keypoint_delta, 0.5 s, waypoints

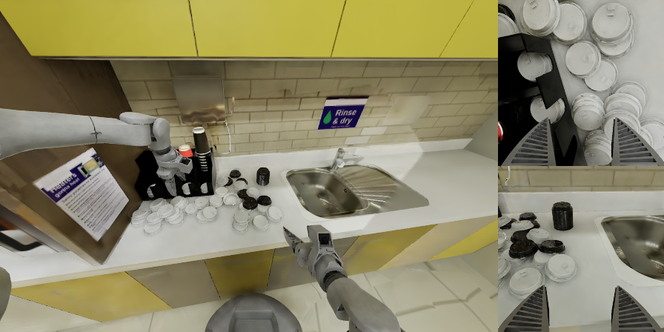R 190 541 319, -4 53 85, 100 0 5, 88. L -348 494 519, -12 97 20, -15 19 -97, 82. Base. Camera 648, 0 58 81, 100 0 0

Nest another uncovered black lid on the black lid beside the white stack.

R500500500496500500505500500 L667511486479498509551503495 B500500500
